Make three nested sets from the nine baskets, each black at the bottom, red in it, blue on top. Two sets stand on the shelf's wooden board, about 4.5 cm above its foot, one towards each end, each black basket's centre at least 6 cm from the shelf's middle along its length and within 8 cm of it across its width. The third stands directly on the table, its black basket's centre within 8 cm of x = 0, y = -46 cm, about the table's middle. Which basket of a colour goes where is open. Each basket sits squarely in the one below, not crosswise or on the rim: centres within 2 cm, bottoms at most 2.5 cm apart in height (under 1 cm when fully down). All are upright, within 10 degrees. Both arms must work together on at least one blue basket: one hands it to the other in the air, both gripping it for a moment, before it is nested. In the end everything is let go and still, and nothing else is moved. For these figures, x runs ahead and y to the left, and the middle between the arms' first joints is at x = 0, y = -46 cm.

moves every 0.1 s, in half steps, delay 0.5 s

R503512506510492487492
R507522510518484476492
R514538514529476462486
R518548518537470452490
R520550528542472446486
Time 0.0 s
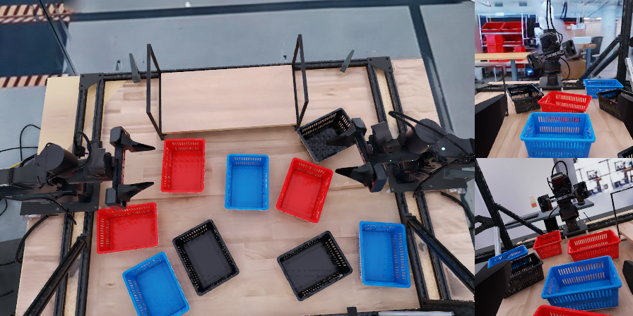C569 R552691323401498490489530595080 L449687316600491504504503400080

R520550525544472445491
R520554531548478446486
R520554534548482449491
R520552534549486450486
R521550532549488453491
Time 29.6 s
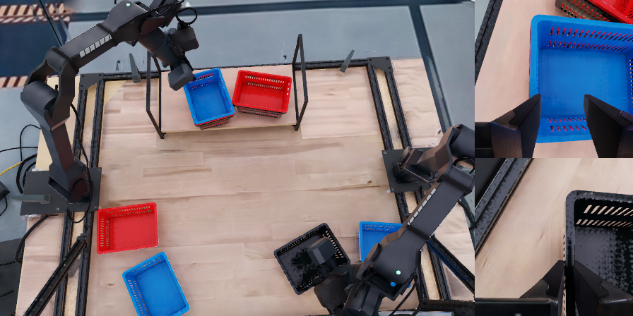C569 R543723255452587493451480585005 L466703386548588496528480406030

R497498506 L497498494
hold
hold
hold
hold
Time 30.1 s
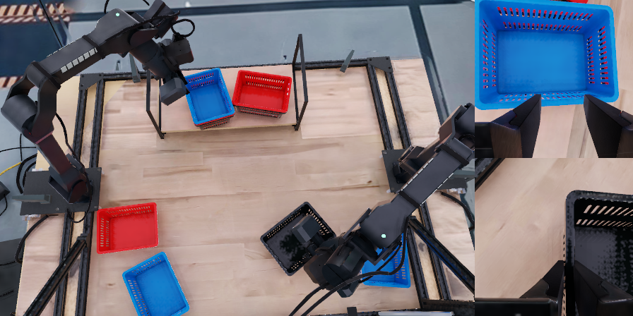C569 R537720266453587486440480578005 L463698373545589493525480405030

R487498527501490501496 L491494469499502501500
R473496552501478501496 L484490439500506503500
R458498585503464503496 L470486403499508504500
R452500599503456503496 L460488381497508506500
R444500608503458503496 L448498370497506506500
R447504608503462503496 L443508370500506506500
R458504585503472503496 L436526374499508507500
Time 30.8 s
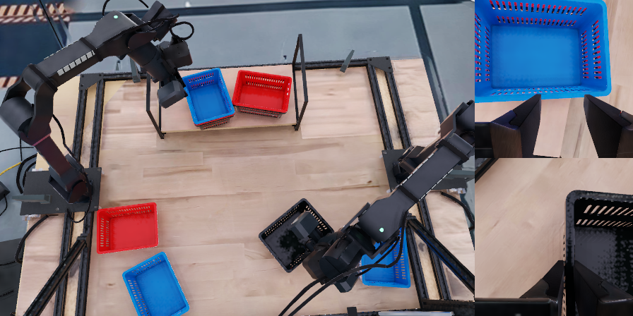C569 R536719269454587485437480575005 L462697369544590492524480405030

R468508567503480500496 L433538377499510507500
R482504533500488500496 L434552384497510506500
R493502513 L434560387499512507500
L437568396499512507500
L440572401497512509500
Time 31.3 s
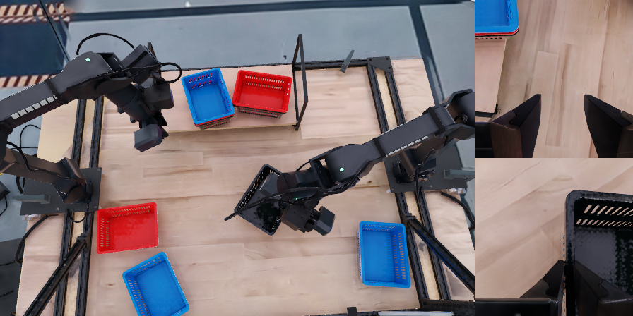C569 R524720294461587471416479551005 L451696339539591489519480404030

L454560424497510506500
L466546441499508504500
L484522473
L496506493
hold
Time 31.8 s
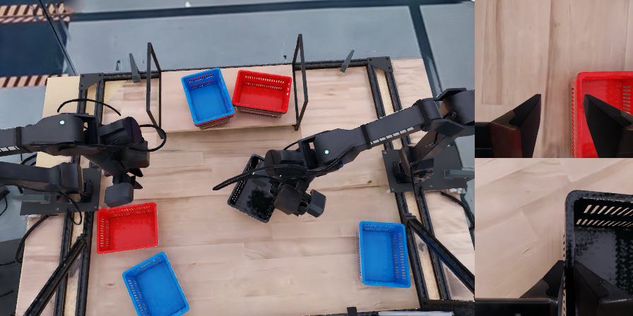C569 R520720300463587468413479545005 L435710310532593483510479403030

hold
hold
hold
R500514500 L499524499500498500500
R500530500499500499496 L499546499500494500500
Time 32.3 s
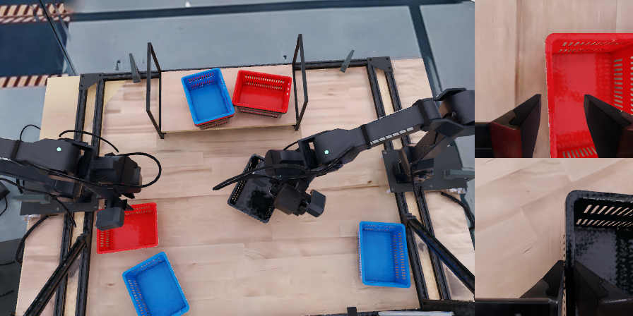C569 R520721300463587468413479545005 L429718301529594482507479403030

R500536497 L497556500500492500491
R499530499497498500496 L499550501500492500491
R499518499497498500527 L499530501500496500472
R500506500499500501527 L500510500500498500477
R514480491499498499521 L516476507501494499489
R530460481496494496500 L530454510500488500500
R551458469490488493500 L555444518500478497500
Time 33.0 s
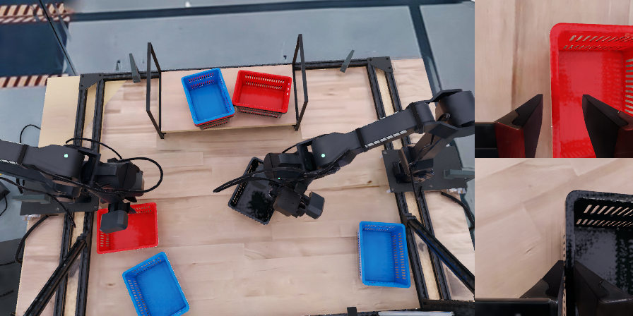C569 R521726300464587467413480545005 L429726300529594482510478403025

R568472457487484490500 L571450522500472497500
R562484460489486492500 L564464521500474500496
R547490470491490492500 L548476514500480500496
R521492487496496496500 L524490507500490500496
R507498496 L507496504
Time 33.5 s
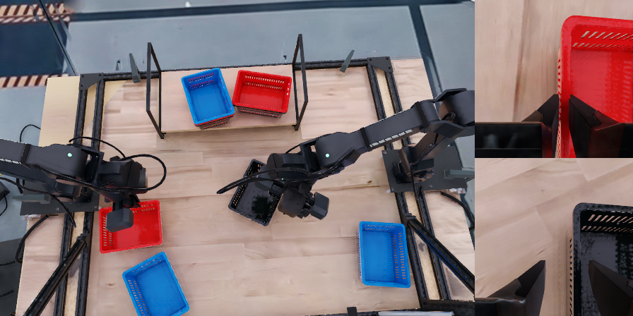C569 R524723297466587463411483542030 L433723302531594484516478404005

hold
hold
hold
hold
R524498484496494496500 L526488508500490500496
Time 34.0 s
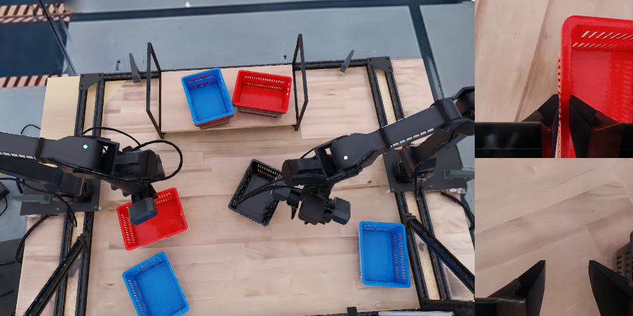C569 R535719290475585454407492535030 L444716305533594489532478408005

R549496470491488492500 L550478515500480500496
R576494452486480486500 L581466524499468499496
R596496440483476483500 L601460529499460499496
R603496436483478480500 L615464535500456500496
R607500434484478479500 L618470535500454500496
R597498439486482480500 L620482535500454500496
R594500444489484483500 L622488536500454500496
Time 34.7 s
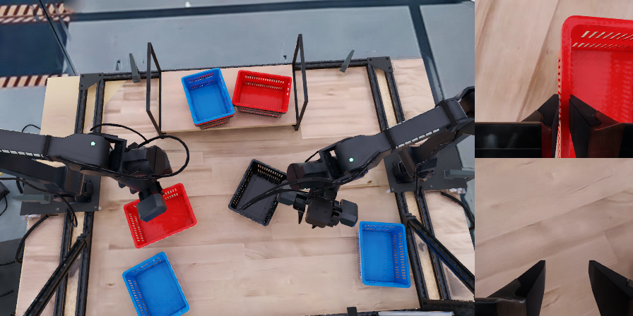C569 R541718286481584450405496531030 L451713307534594492540478411005

R570500457491488489500 L615498535499456501496
R554500469494490492500 L610504533496458501496
R524500484496496496500 L586508526497468500496
R508500494 L567506518497476500496
L533504510500488500496
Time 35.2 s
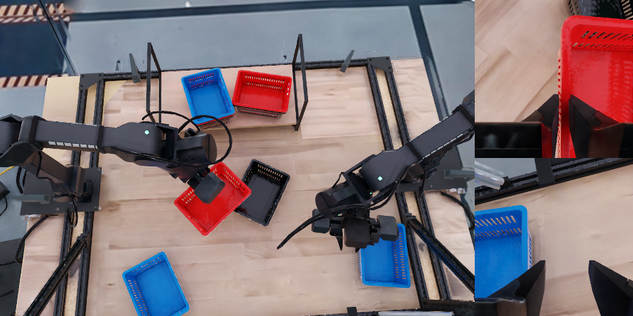C569 R566717271504578437402515513030 L479707316534594505570478432005

L509502503
hold
hold
hold
hold
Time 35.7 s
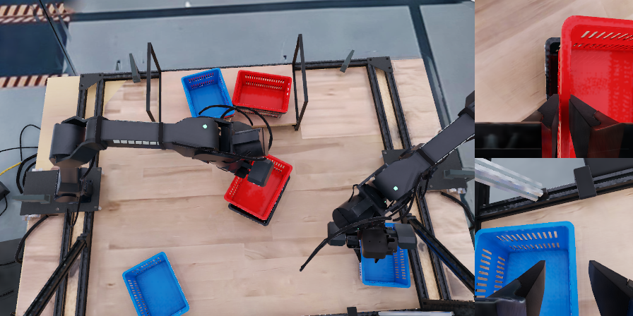C569 R575717265511575435402520507030 L501708322530594513586478455005

R500524500 L501520499
R499548499 L501538501
R501556499501500499491 L501552501499500501496
R500552500501500499491 L500556500497498503496
R500532500501500499472 L500550500
R500512500500500500477 L500544500
R500500500500500500489 L501526499499500501526
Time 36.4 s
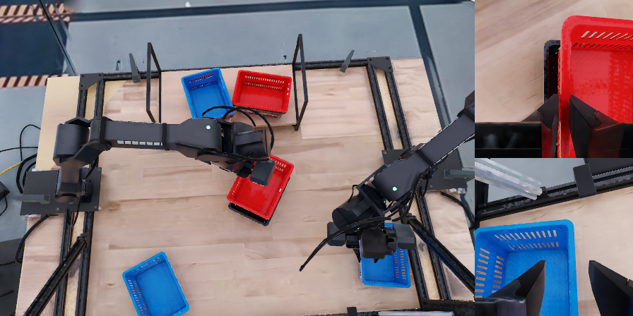C569 R575720265511575435402520507030 L502711322530594513587478456005

L503510500500500500526
R486478509500502500500 L489484489500502500521
R470456519 L474466478501504499500
R446448531499508501496 L456464459503510497500
R432456540500510500496 L442476448504512499500
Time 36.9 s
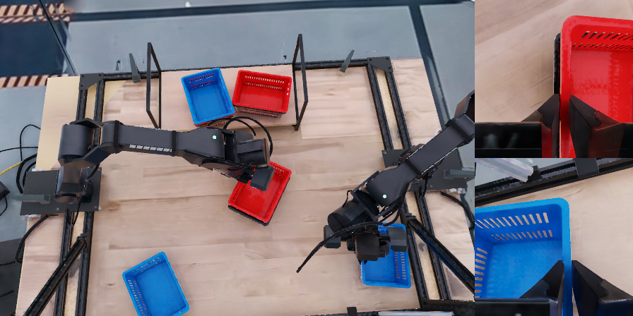C569 R575728265511575435402521507005 L502722322529595513588479456007

R439468536501510501496 L449486455504512499500
R456478527501506501496 L462490468503508497500
R480490511 L482496485
R493498504 L494500494
hold
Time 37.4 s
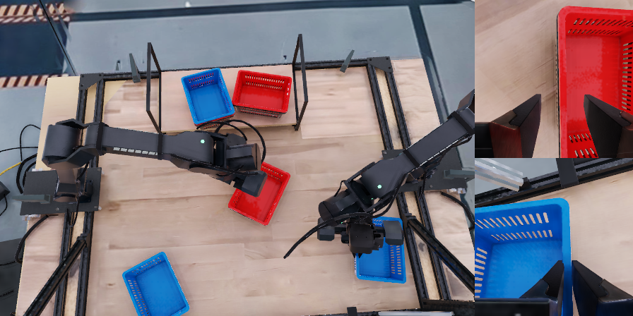C569 R568720270509575435403521511005 L496717317531594512585478452030

hold
hold
hold
R476492513500504500496 L479500485501504501500
R452482529500508500496 L462498468504510499500
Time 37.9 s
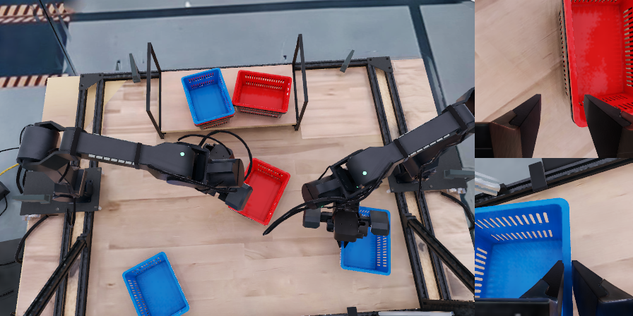C569 R560717274506575435403520514005 L489715311533594512582478448030

R421468546500514500496 L437498444506518497500
R408464556500516500496 L425496431506522494500
R397460559499516501496 L415498424507524493500
R396466560501516501496 L413502423508526491500
R393470563501516501496 L413506423507524490500
R391474564500516500496 L415508421506524491500
R391482564500516500496 L413508423504522493500
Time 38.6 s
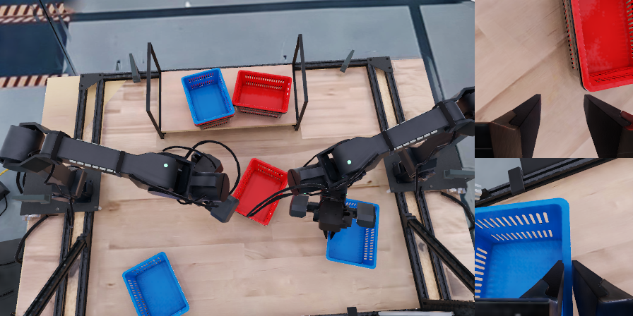C569 R549713280502575434405521521005 L480714303535593512577478440030

R391486561499514501496 L413508423504522493500
R396492560499512501496 L418510427503518494500
R400498559500512500496 L423512430503516494500
R422504544500508500496 L442508448501510496500
R442506533500506500496 L455508461503508497500
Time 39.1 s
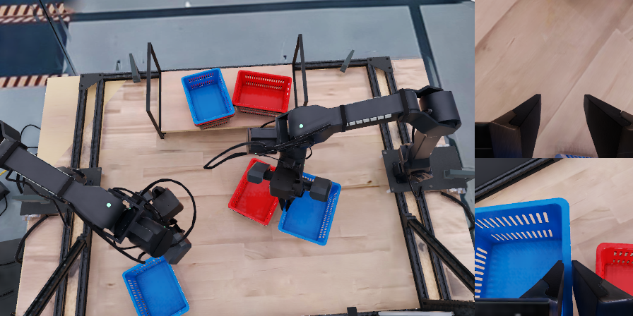C569 R523706296493575435409521535005 L459715283544589508561477424030

R470504516 L480504480
R490500504 L496502493
hold
hold
hold
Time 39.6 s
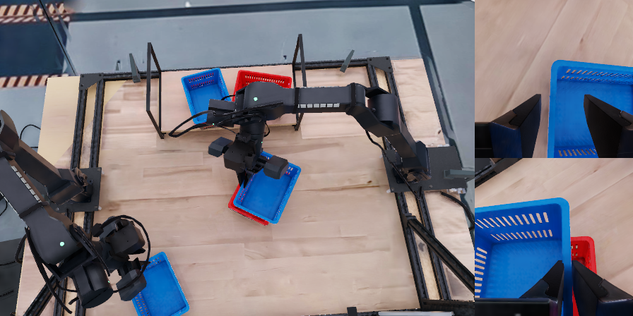C569 R499706309487575435413522543005 L441717267549587504549477416030

hold
R499518504499500504496 L499524499
R496538510499500507496 L499546499500502500500
R497550506 L500556500501504501491
R497554503 L501550499500504500491
R499548499 L499530499500502500472
R499544501 L497512500500500500477
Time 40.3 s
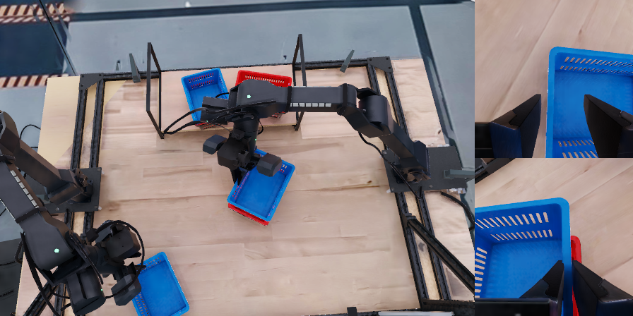C569 R497707310486575435413522544005 L439718265549587504548477415030

R499526501499500501527 L500500500500500500489
R500508500499500501527 L501498499499500501495
R516476501501506501521 L509478517500496500495
R530452504503514500500 L517454531500492500495
R552448507506526500500 L527448552500488500495
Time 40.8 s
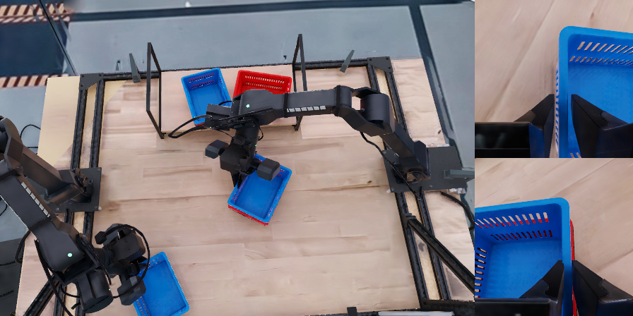C569 R497719312484574435412519544005 L439729265549587504546478414008

R571456514507536501500 L533454566499486499495
R561468512507532501500 L529466559499488499495
R547476510504524501500 L520474545500490500495
R524488504504510501500 L510488521
R508498500 L503494506
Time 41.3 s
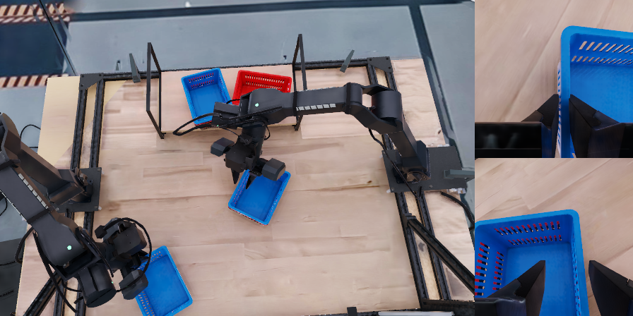C569 R501715312479575437415518550030 L441723270549587506550478416005

hold
hold
hold
hold
hold
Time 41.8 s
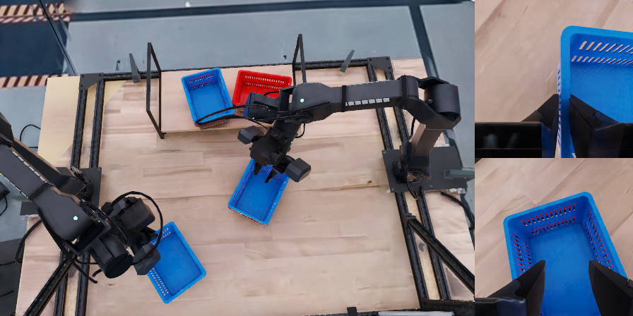C569 R512708315467578447427514566030 L446717281548587510557478421005

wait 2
R527490507501514499500 L513490524500496500495
R552478510504528499500 L526480551500490500495
R585468517510546499500 L540466582500482500495
R606464521511556497500 L546458599500478500495
R619466525511562497500 L550454611500476500495
R620468526511562494500 L553454614500476500495
R613474525510556493500 L554456616501476501495
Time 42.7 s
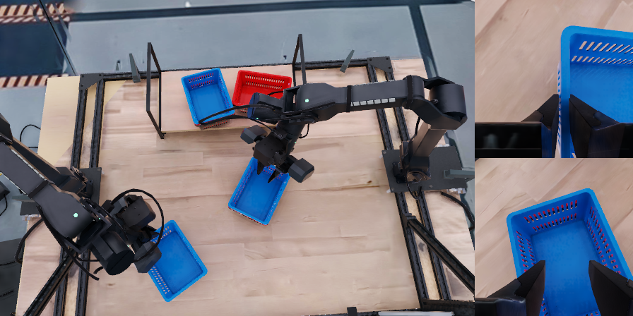C569 R515707315464579449430513570030 L448715284548587510558477422005

R603478523507550493500 L556456614501474501495
R575486515506536494500 L556460614501474501495
R552490512504524496500 L556462614500474500495
R525496506501512499500 L557464616500474500495
R510500501 L557466616500474500495
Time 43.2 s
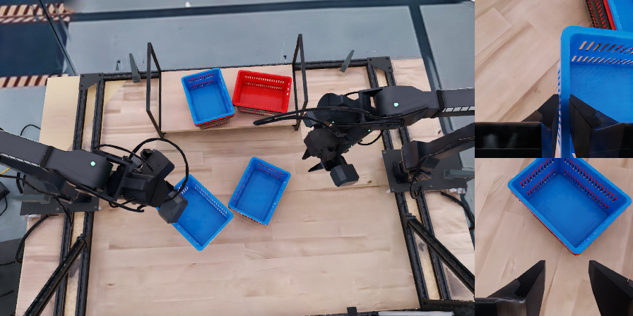C569 R542698321449584480471505596030 L460705309545587520572477435005

L557474618499476501495
L557476618500474500495
L556486620500474500495
L556490620500476500495
L552504619500476500495
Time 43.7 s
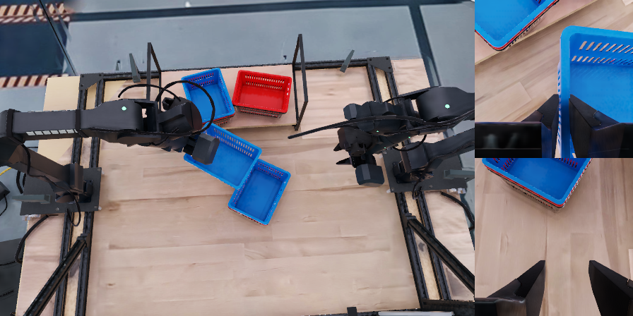C569 R556695324449586496494501600030 L474695338539587530585478453005

L549514613500478500495
L539524586501482501495
L527528563501486501495
L514518531500494500495
L504506510
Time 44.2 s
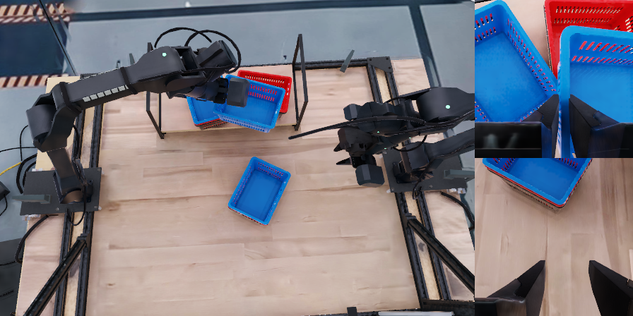C569 R556695323449586496494501600030 L489691368532587537593478472005

hold
hold
hold
hold
hold
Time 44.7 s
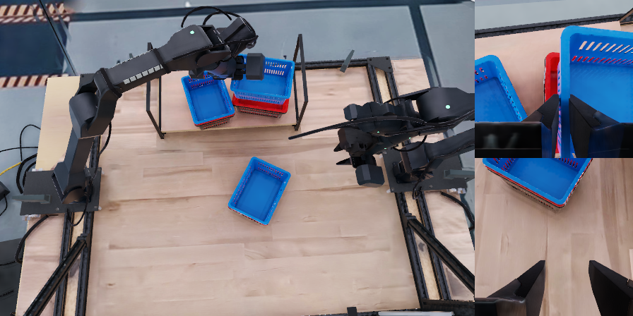C569 R556695323449586496494501600030 L496696385526587541596479483005

L500520503
L501540501
L500554503500502500495
L500554503
L500548503500502497495
L501544501
L501524501501500499526
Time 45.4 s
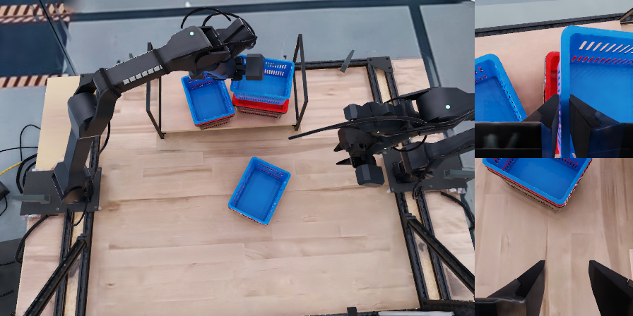C569 R556695323449586496494501600030 L496698385527587541596478483005

L500508500501502499526
L496482490501512504521
L489462483501520510500
L481460465506540514500
L473476453509554520500
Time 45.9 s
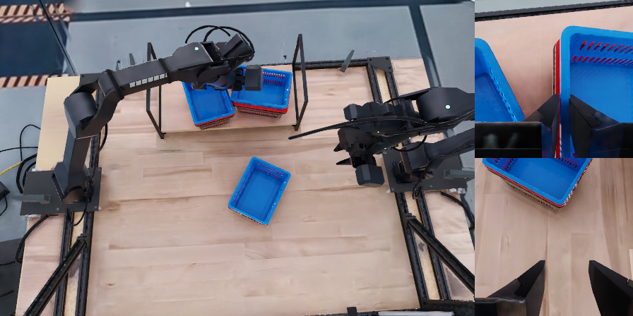C569 R556695323449586496494501600030 L496710385529587541596477482007

L471488446511564523500
L474490449516566521500
L474494449517566520500
L473498451518566518500
L471502449521562515500
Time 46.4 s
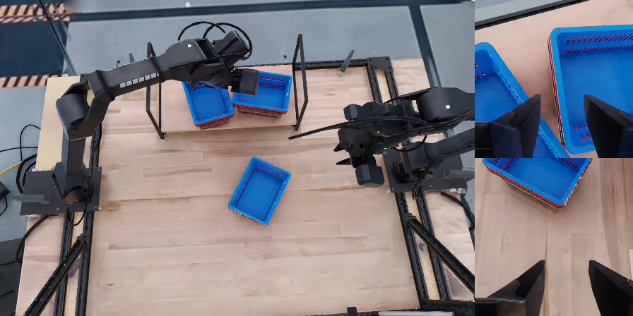C569 R556695323449586496494501600030 L493704381530588537592484463030

L473502448521560513500
L479502459517546508500
L483502469513536507500
L491500486506518503500
L497504494
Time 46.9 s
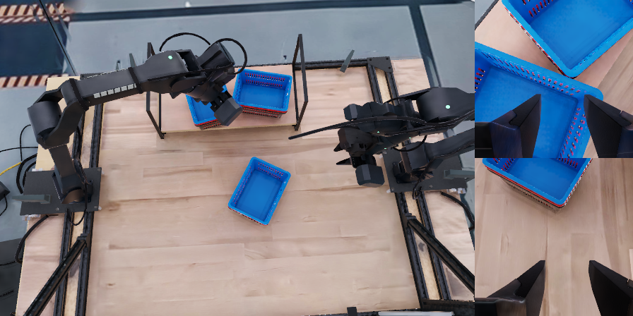C569 R556695323449586496494501600030 L486702368535589531558505418030

hold
hold
hold
hold
L499518499
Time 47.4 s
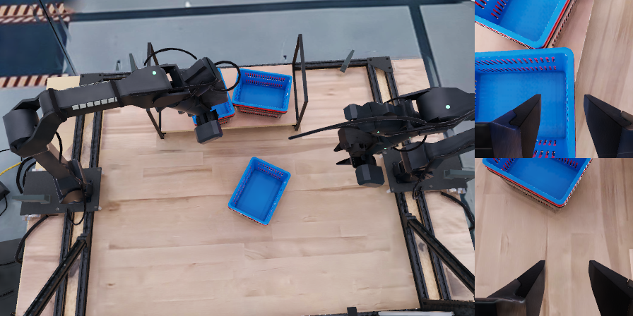C569 R556695323449586496494501600030 L482702360539587529529518406030

L499538499503500500500
L500550500
L499552499
L499546499501498501491
L499542499501500501491
L501522501501500499472
L500510500500500500477
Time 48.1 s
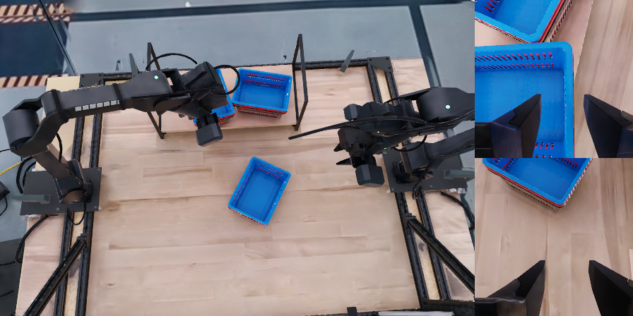C569 R556695323449586496494501600030 L482707360540587529529518406030

L500502500500500500489
L499500501500500500494
L500500500500500500494
L501498501500500500494
hold
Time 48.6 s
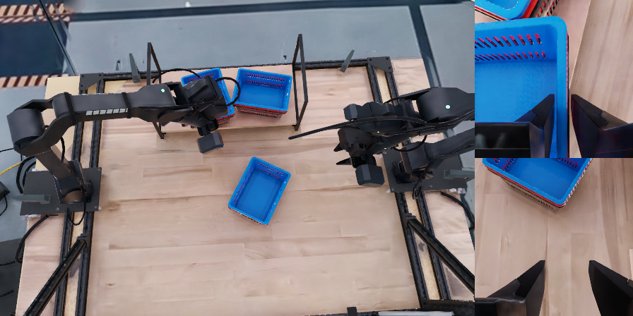C569 R556695323449586496494501600030 L482716359539587530529519406009

hold
L499480501
L499462501
L482452507500498500494
L466450514500496497494
L462474519
L468498516500498497494
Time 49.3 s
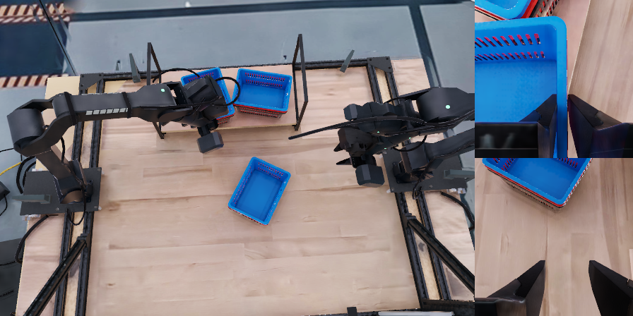C569 R556695323449586496494501600030 L482716359539587530529519406007

L482506507
L493500501
hold
hold
hold
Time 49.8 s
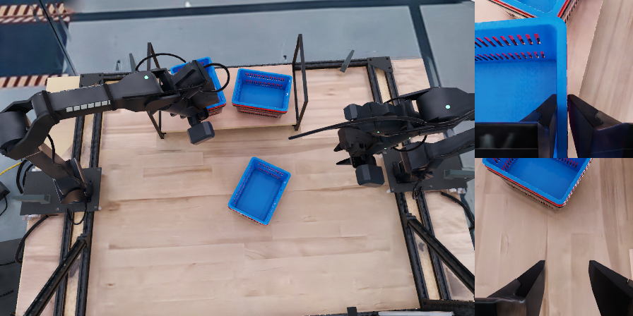C569 R556695323449586496494501600030 L476708362540587530531518407007

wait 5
L500516503
L500532500
L501536499499500499494
L500532500
L501518501499500499525
L500508500499500501525
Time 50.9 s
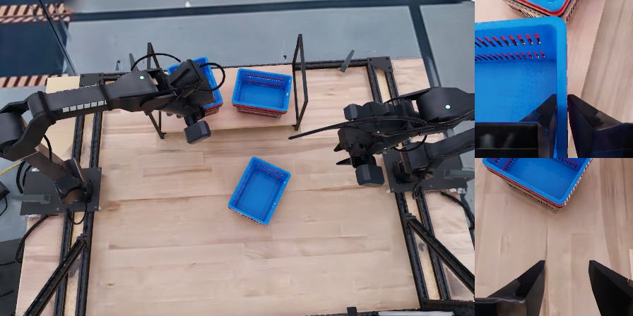C569 R556695323449586496494501600030 L474708363540586530531518407007

L500478497500502500519
L496456499
L487434490
L476422487
L477434486
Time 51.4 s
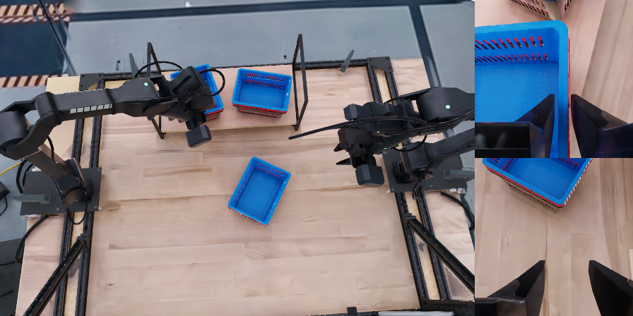C569 R556695323449586496494501600030 L474714363541586530532517407019

L484448490
L491476494
L496494499
hold
hold
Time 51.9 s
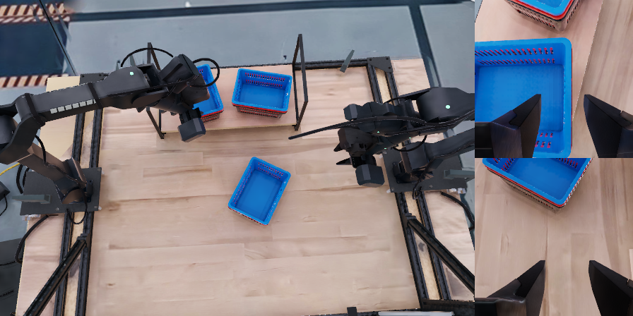C569 R556695323449586496494501600030 L472701361541586530531518407030

hold
hold
hold
hold
hold
